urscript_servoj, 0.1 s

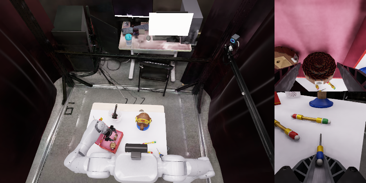R joints -79 -34 -19 -81 39 -49 -39, 165 -209 33, 75 42 -51, 48 -87 0, 11. L joints 85 -41 -64 -90 -165 6 76, 294 211 119, -12 -45 -89, 96 -27 0, 66. Camera -105 -16 1518, 54 3 -84, 4 -100 -1
servoj([-1.3858, -0.5946, -0.3321, -1.4120, 0.6738, -0.8627, -0.6767]) # right
rq_move(218) # right
servoj([1.4773, -0.7186, -1.1156, -1.5708, -2.8738, 0.0983, 1.3350]) # left
rq_move(41) # left

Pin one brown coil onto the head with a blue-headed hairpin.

servoj([-1.3868, -0.5958, -0.3321, -1.4097, 0.6729, -0.8637, -0.6779]) # right
rq_move(255) # right
servoj([1.4740, -0.7281, -1.1088, -1.5559, -2.8653, 0.1069, 1.3289]) # left
rq_move(39) # left
